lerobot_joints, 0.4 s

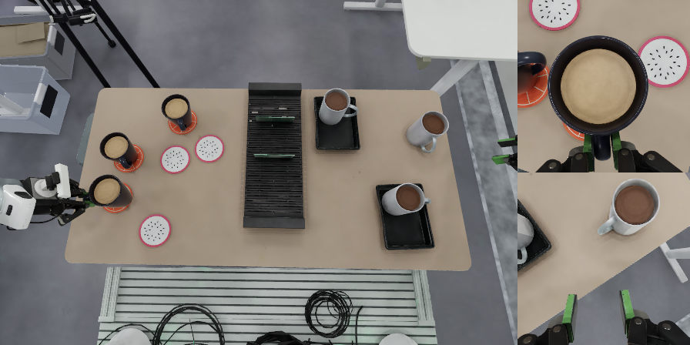R joints 7 2 -34 -113 26 114 -97, 553 -592 198, 19 34 -92, 87 -50 0, 42. L joints -10 -20 28 -147 -21 132 99, 434 474 119, 17 -40 -90, -93 -38 -1, 16. Camera 294 2 855, 29 2 -96, 1 -100 -2
{"right_j1.pos": 6.8, "right_j2.pos": 2.1, "right_j3.pos": -33.8, "right_j4.pos": -112.8, "right_j5.pos": 26.3, "right_j6.pos": 113.6, "right_j7.pos": -97.0, "right_grip.pos": 51, "left_j1.pos": -9.6, "left_j2.pos": -19.6, "left_j3.pos": 28.1, "left_j4.pos": -147.3, "left_j5.pos": -20.5, "left_j6.pos": 131.7, "left_j7.pos": 99.2, "left_grip.pos": 20}

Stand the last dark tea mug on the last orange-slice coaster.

{"right_j1.pos": 6.8, "right_j2.pos": 2.1, "right_j3.pos": -33.8, "right_j4.pos": -112.8, "right_j5.pos": 26.3, "right_j6.pos": 113.6, "right_j7.pos": -97.0, "right_grip.pos": 51, "left_j1.pos": -10.0, "left_j2.pos": -12.2, "left_j3.pos": 33.0, "left_j4.pos": -144.1, "left_j5.pos": -24.9, "left_j6.pos": 132.6, "left_j7.pos": 105.9, "left_grip.pos": 0}
